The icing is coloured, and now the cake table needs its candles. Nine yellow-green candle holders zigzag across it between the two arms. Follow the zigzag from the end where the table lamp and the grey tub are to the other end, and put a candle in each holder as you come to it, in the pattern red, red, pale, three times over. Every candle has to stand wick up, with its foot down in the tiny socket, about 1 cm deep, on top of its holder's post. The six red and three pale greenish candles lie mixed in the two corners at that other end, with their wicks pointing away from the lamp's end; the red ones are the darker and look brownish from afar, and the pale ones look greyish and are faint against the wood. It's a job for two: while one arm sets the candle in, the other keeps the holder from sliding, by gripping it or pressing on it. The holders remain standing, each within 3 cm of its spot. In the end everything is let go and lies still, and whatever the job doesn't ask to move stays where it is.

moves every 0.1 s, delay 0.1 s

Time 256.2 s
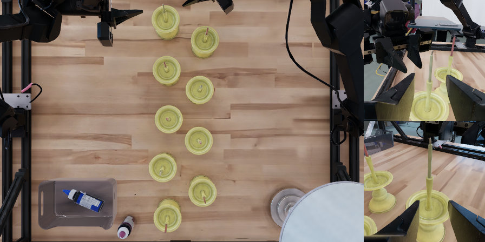C590 R497682325420529447445502584027 L478670319600509502502497400029

hold
hold
hold
hold
hold
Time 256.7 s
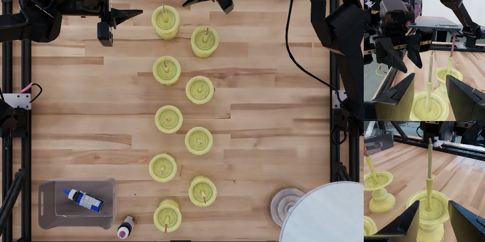C590 R497682325420529447445502584027 L478670319600509502502497400029

hold
hold
hold
hold
hold
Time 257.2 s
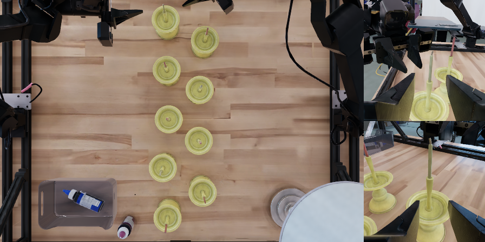C590 R497682325420529447445502584027 L478670319600509502502497400029

done
